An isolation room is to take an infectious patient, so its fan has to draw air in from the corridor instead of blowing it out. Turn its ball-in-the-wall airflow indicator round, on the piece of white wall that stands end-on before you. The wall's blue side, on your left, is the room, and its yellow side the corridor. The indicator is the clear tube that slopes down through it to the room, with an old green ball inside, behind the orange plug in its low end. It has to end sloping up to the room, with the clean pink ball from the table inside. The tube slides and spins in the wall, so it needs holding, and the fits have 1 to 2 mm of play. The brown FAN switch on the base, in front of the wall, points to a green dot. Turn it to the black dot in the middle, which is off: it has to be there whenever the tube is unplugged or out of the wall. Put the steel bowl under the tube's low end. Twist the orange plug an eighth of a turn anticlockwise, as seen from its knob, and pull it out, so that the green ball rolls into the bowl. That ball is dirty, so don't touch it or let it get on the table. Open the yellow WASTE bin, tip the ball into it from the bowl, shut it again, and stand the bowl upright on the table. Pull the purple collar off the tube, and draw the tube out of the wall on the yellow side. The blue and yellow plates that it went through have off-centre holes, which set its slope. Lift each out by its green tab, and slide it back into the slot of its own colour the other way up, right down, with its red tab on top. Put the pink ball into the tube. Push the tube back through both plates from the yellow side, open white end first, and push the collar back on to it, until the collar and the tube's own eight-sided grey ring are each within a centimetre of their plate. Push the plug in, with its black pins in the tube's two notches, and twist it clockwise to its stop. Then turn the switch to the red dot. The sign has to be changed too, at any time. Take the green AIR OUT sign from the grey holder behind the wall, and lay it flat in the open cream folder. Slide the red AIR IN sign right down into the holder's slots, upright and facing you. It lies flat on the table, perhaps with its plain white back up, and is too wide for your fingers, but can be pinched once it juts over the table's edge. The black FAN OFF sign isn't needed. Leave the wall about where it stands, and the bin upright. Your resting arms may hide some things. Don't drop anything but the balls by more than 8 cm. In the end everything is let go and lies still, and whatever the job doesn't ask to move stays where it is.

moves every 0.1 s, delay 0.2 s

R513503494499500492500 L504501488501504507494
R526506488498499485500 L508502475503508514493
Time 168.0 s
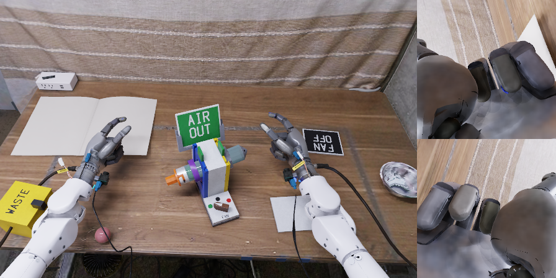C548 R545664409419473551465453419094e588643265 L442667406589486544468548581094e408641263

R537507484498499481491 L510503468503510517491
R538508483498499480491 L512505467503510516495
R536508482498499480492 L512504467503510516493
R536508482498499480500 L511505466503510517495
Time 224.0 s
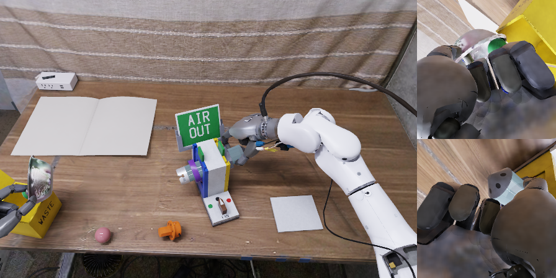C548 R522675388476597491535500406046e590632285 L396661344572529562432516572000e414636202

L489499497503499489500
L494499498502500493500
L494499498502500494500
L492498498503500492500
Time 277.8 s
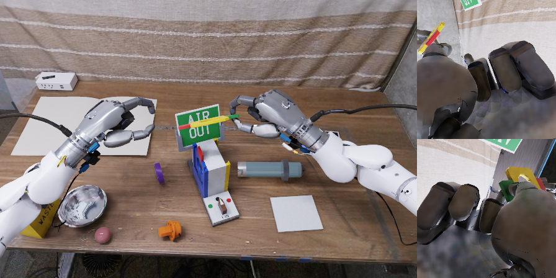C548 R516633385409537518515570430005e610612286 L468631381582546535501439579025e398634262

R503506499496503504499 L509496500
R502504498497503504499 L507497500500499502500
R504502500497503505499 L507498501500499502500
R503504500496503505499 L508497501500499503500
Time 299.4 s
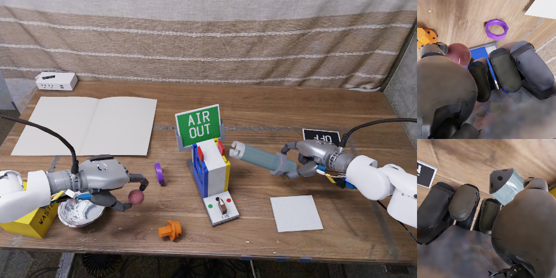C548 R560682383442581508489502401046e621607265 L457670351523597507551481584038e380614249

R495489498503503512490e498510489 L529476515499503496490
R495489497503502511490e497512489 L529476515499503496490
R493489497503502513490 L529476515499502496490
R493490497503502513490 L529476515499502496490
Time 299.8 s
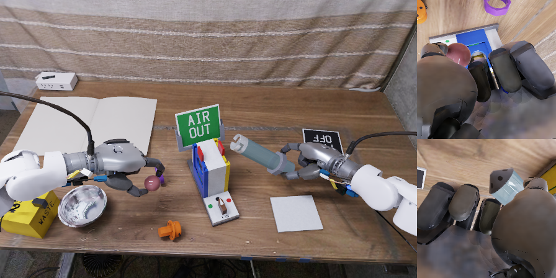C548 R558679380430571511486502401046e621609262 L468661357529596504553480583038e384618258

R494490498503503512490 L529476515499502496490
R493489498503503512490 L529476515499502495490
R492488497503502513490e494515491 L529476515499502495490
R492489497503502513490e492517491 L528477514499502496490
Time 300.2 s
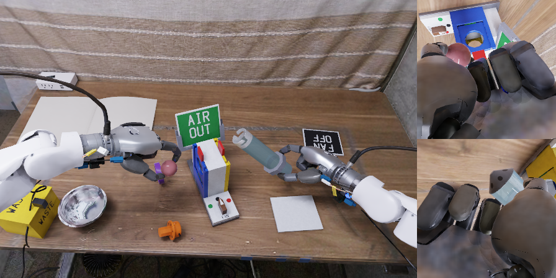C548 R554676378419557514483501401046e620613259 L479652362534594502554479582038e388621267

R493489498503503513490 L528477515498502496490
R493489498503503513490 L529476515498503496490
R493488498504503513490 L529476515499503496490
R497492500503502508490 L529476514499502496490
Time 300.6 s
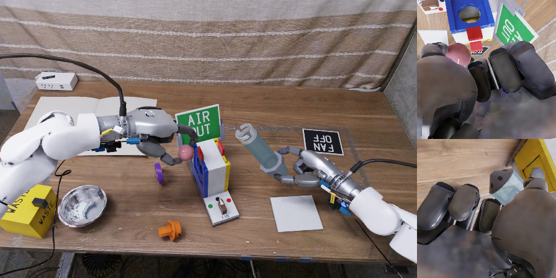C548 R551674375411542517481500402046e618618256 L489644368539592498555478581038e394623276

R499496502501501503490 L529477514499502496490
R501495505 L529477514499502496490
R501493505 L528477514498502496490
R501493505 L528477514498502496490
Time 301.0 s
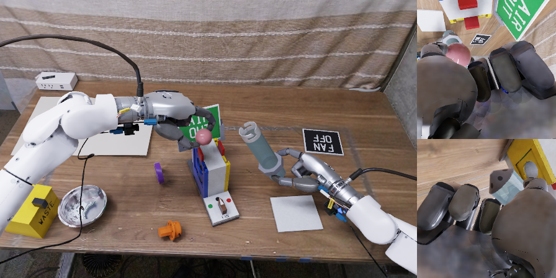C548 R550673373409536518480500402046e617620255 L500635373544590496556476580038e402623286

R501493505 L526478513499502496490
R501494505 L518485508499502497490
R501496504 L514489506
R500498502 L513490507499501499490
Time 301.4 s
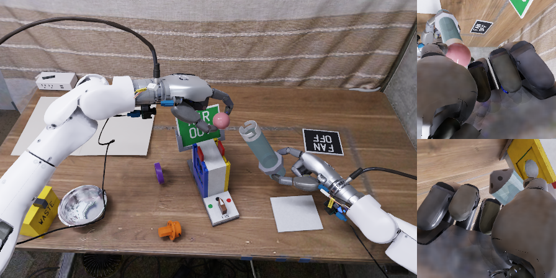C548 R550672374409536519480501402046e617620255 L510627378549587493556475579038e408622294

L514489506499501498490
L511491505
L509494504500501499490
L507494503
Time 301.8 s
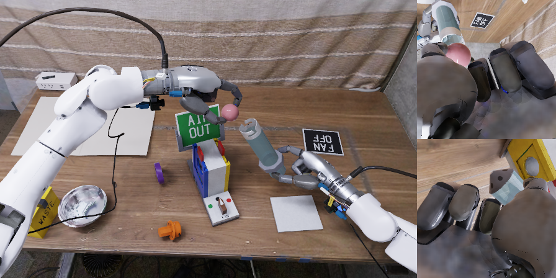C548 R550672375409535519480501402046e617620255 L514624380550586491556475579038e412620298

L506495503499501499490
L507495503
L506496503
L506496502500501499490
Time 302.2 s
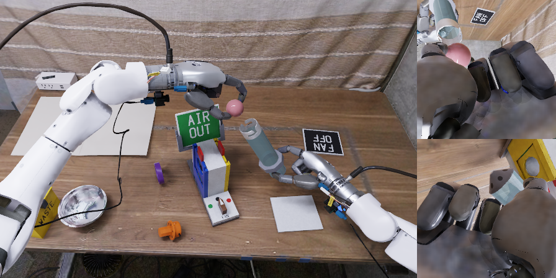C548 R550672375409535519480501402046e617620255 L517622382551585490557475578038e414619300

L504497501
L502499500
hold
hold
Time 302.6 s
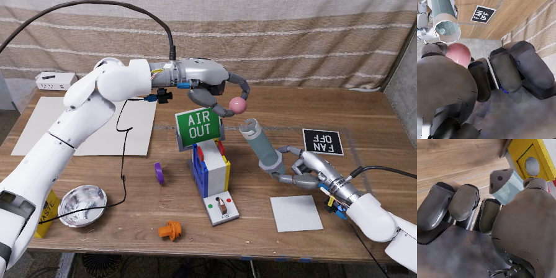C548 R550672375409535519480501402046e617620255 L518621382552585490557475578038e415619300

hold
L505507496501500500490
L507514493502499499490
L507516492
L506515494
L505512497
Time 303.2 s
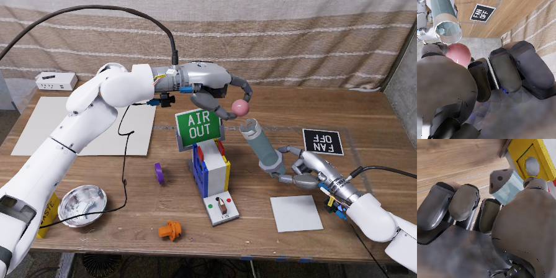C548 R550672375409535519480501402046e617620255 L520625380553585492556472578038e415621299

L505511497
L504509497
L504508498
L504508499
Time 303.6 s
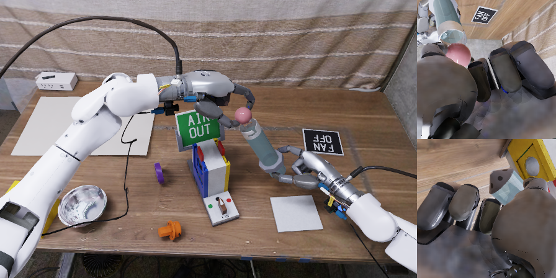C548 R550672375409535519480501402046e617620255 L522628380553585492556473578038e416623298

L504508499
L504508498
L503507498
L502505499500500500527
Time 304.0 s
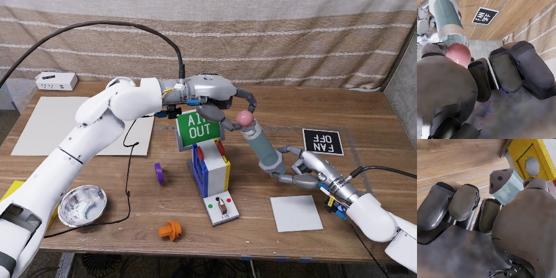C548 R550672375409535519480501402046e617620255 L523630379553585492556472578038e417624297

L501503500501500500527
L500502500500500500521
L500502499
hold
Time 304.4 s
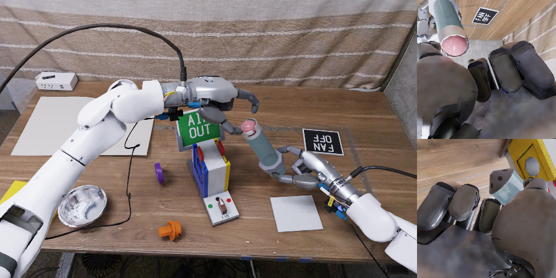C548 R550672375409536519480501402046e617620255 L524631380553585493556472578058e417624297

hold
hold
hold
hold
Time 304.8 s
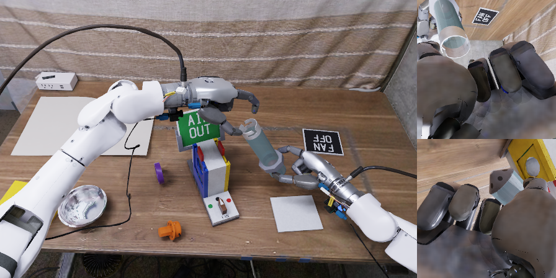C548 R550672375409536519480501402046e617620255 L524631379553585492556472578058e416624297

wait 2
L488490499500498501500
L477481497499495501500
L472477499499494501500
L469487495498490501510
L466495490497486502510
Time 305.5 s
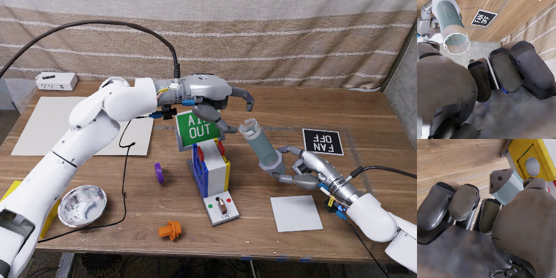C548 R550672375409536519480501402046e617620255 L516625378552585494551475582060e411626292

L472500488498488502506
R500493500500497495490 L472500487498488502508
R500486500501494490490 L467500487497486502508
R502485502501494490490 L471500489497488502505
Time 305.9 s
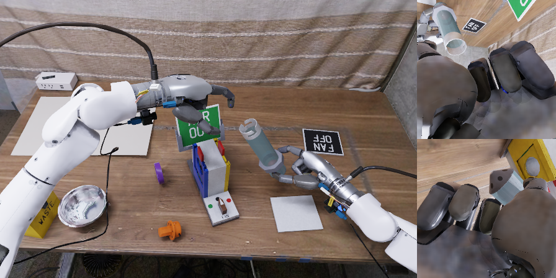C548 R549672374409537518481501402046e617619256 L506625374551586498538479590070e405628284

R505488508501494489490 L472504491497488502507
R506492511501494487490 L468507492497486503506
R506491512501495489490 L472507493497489502500
R506493515501495491490e497502511 L476514497497490502500
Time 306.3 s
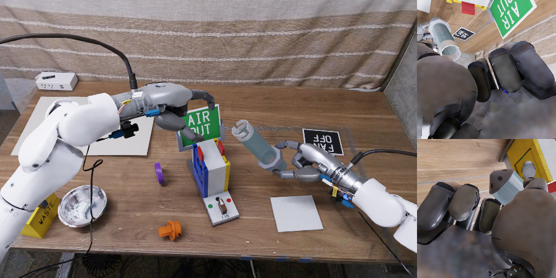C548 R550667376414551510491504401046e619615258 L494627371548588503521485597079e400630274

R506496518501495490490e494506515 L474523502497489502500
R507495522501495491490 L473527502497489502500e490500479
R507493524502495490490 L477529505498490502500e492500482
R507494524502495490490 L479531508498491502500
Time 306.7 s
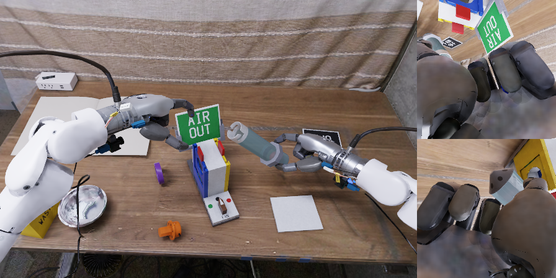C548 R552667381422562503500505400046e618614264 L485634370546589506508490599079e396631266

R506494524501495491490 L482534508497492501500
R504495517501497494490 L488524505498495501500
R504495518501497494490 L489524506498495501500
R505499517501495492490 L486527509498494501500
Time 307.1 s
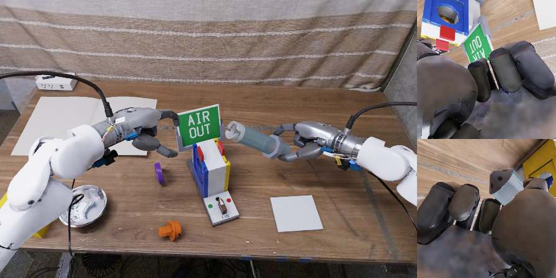C548 R554666389431572499508506400046e615614274 L478645373543590509497492600079e395632260

R506498522501495491490 L482535509497493501500
R504495517501497494490 L489523505498495501500
R503498516501497494490 L489523505498495501500
R504505515501495492490 L486526508499494501500
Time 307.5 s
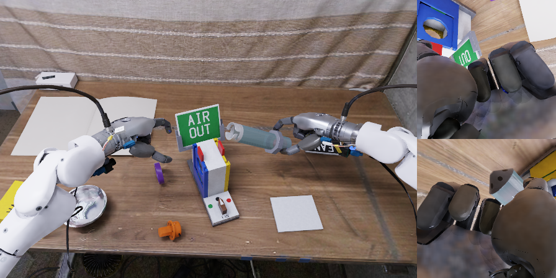C548 R555666394438578495514506401046e612613281 L473655376541591509489495599079e396634258

R504507518500495490490 L482534510498492502500
R502501514500497494490 L489524505498495501500
R501507511501497495490 L490523505498495501500
R502520508501496492490 L486526508499494501500
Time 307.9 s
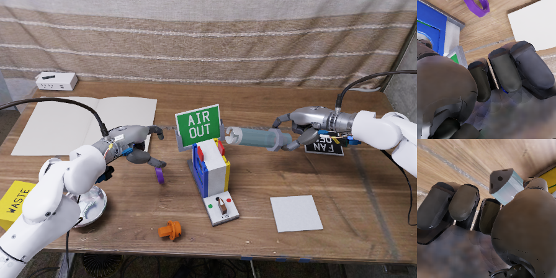C548 R557668399447585492521504402046e607612289 L467664379539591511481496598079e398635257

R502526508500495491490 L484532509498493501500
R499515507500497495490 L489524505498495501500
R499512506500498497490 L491518505498496501500
R500515503500498496490 L492516505499496501500
